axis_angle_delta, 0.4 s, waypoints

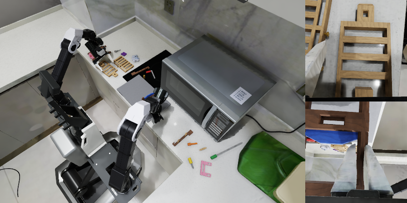R 352 -90 95, 10 63 -77, -99 15 0, 14. L 387 366 43, 9 -76 -64, -99 -12 -1, 100. Camera 37 -514 989, 35 39 -85, 74 -67 0

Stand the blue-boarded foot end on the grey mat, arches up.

right position: -0.1 0.1 -0.6; rotation: 0.81 0.03 0.58 0.9; gripper: 0.0
left rotation: -0.03 0.98 -0.21 0.1; gripper: 10.1
